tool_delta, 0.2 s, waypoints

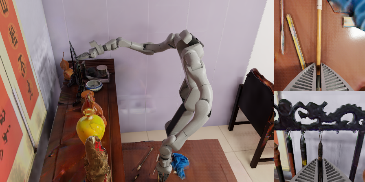R -508 927 1842, -92 26 -29, -30 0 95, 8. L 183 1465 1041, 0 100 0, 94 0 -34, 8. Camera 1486, 0 56 83, 100 0 0

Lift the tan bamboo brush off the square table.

R503500504501501500492 L500503485500499501492
